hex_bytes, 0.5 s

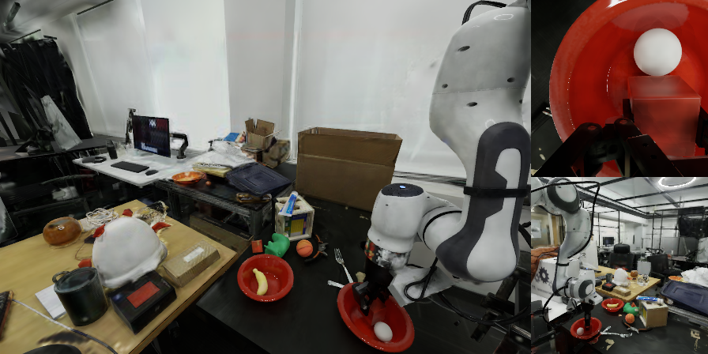R 289 510 361, 2 100 -2, -95 2 -31, 46. Camera 563, 0 36 93, 100 -1 0

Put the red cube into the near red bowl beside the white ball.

7FF7FB8327F47FE7FDB16
